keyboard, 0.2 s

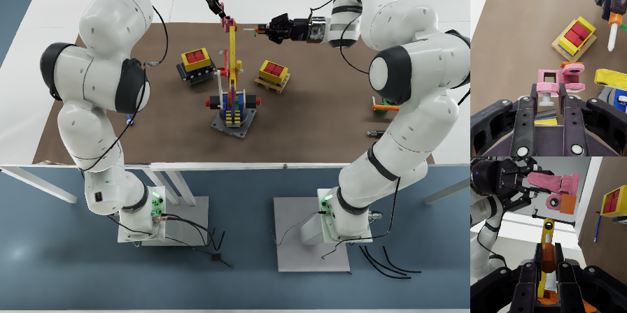R 83 686 827, -100 -4 0, -4 98 17, 17. L -63 662 891, 44 89 10, 24 -1 -97, 27. Camera 982, -2 91 42, 100 2 0

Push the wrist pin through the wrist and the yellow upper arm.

R> x16 L> x27
